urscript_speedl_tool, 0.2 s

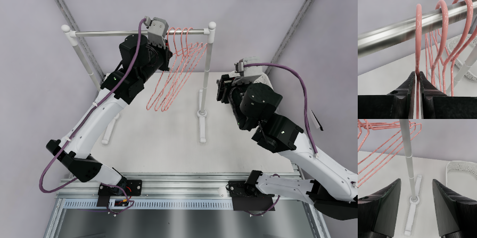R 149 413 396, -14 2 99, 99 -2 14, 46. L -42 399 523, 45 9 89, 89 1 -45, 5. Camera 851, -2 86 51, 100 2 0

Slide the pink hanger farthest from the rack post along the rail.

speedl(in_tool([0.000, 0.000, 0.000, 0.00, 0.00, 0.00]), a=5) # right
rq_move(115) # right
speedl(in_tool([-0.006, -0.029, -0.015, 0.00, -0.03, -0.02]), a=5) # left
rq_move(255) # left
